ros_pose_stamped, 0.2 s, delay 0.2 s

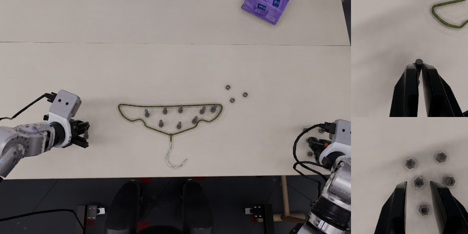R 325 -364 44, 58 -3 -82, -7 -100 -1, 25. L 266 240 68, 41 -26 -87, -23 -96 18, 7. Camera 151 24 719, 26 -1 -97, 15 -99 5
right_pose: {position: {x: 0.3251, y: -0.3645, z: 0.0443}, orientation: {x: 0.953, y: -0.036, z: 0.302, w: 0.007}}
right_gripper: {position: 0.0249}
left_pose: {position: {x: 0.2655, y: 0.2400, z: 0.0683}, orientation: {x: 0.963, y: -0.092, z: 0.226, w: 0.114}}
left_gripper: {position: 0.0068}

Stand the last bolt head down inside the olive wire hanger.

right_pose: {position: {x: 0.3252, y: -0.3644, z: 0.0443}, orientation: {x: 0.952, y: -0.035, z: 0.302, w: 0.006}}
right_gripper: {position: 0.0251}
left_pose: {position: {x: 0.2998, y: 0.1997, z: 0.0825}, orientation: {x: 0.896, y: -0.144, z: 0.393, w: 0.151}}
left_gripper: {position: 0.0000}
